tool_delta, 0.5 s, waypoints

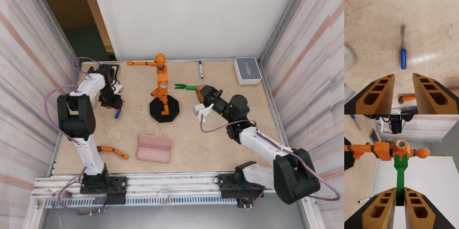R 108 661 495, -72 -3 69, 1 -100 -4, 14. L -298 864 535, 0 100 0, 97 0 -23, 34. Camera 939, 0 87 50, 100 0 0

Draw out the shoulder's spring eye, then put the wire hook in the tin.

R500500500500500500486 L507500536501504501499
